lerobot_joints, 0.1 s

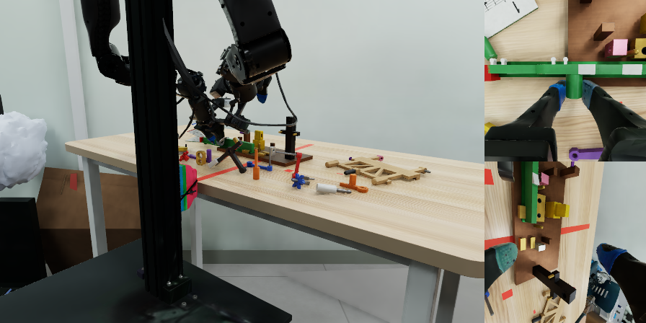R joints 16 16 -53 91 -36 25 -41, 330 7 121, 70 27 -66, 68 3 74, 95. L joints -14 -19 27 68 -27 11 44, 343 152 28, 49 -5 -87, -11 -99 -1, 18. Camera -400 -547 230, 75 61 -25, 63 -77 0
{"right_j1.pos": 15.5, "right_j2.pos": 15.7, "right_j3.pos": -53.2, "right_j4.pos": 91.0, "right_j5.pos": -35.6, "right_j6.pos": 24.8, "right_j7.pos": -40.7, "right_grip.pos": 100, "left_j1.pos": -14.4, "left_j2.pos": -19.0, "left_j3.pos": 27.2, "left_j4.pos": 68.4, "left_j5.pos": -26.9, "left_j6.pos": 10.9, "left_j7.pos": 44.2, "left_grip.pos": 19}

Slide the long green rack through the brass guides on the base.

{"right_j1.pos": 15.5, "right_j2.pos": 15.7, "right_j3.pos": -53.2, "right_j4.pos": 91.0, "right_j5.pos": -35.6, "right_j6.pos": 24.8, "right_j7.pos": -40.7, "right_grip.pos": 100, "left_j1.pos": -14.2, "left_j2.pos": -18.3, "left_j3.pos": 27.8, "left_j4.pos": 68.9, "left_j5.pos": -26.1, "left_j6.pos": 12.0, "left_j7.pos": 44.7, "left_grip.pos": 0}
